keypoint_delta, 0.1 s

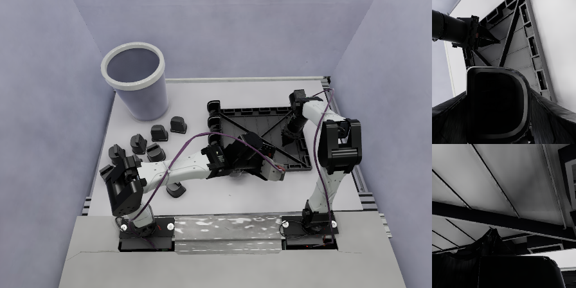R 296 909 516, -7 100 6, 89 8 -45, 0. L 165 748 376, 79 55 29, -19 65 -73, 60. Camera 960, 0 87 49, 100 1 0

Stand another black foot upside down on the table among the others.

R461422475421482504497507483 L469520466468492580469535498
